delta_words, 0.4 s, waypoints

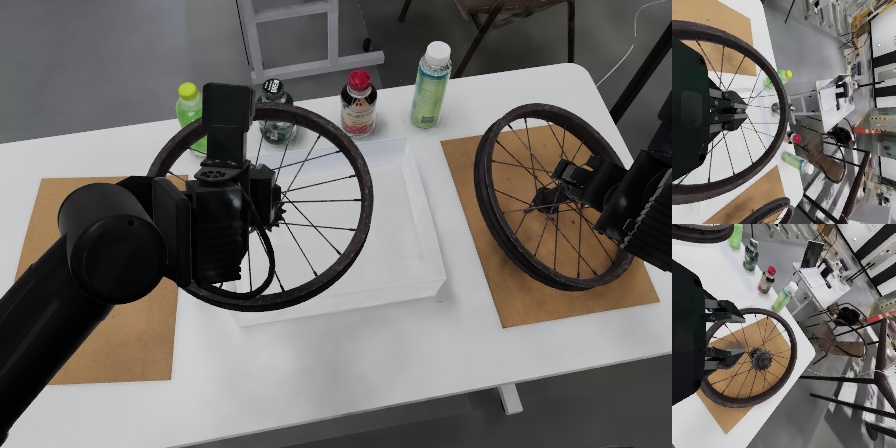R 318 648 410, -3 75 66, 90 31 -32, 40. L -106 630 404, 4 69 72, 100 2 -8, 9. Camera 892, 0 88 47, 100 0 0

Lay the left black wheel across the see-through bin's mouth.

R left 38 up 5 near 6 tipnear 4 ccw 3 tipright 4 close 1 L right 101 down 44 away 25 cw 1 close 9
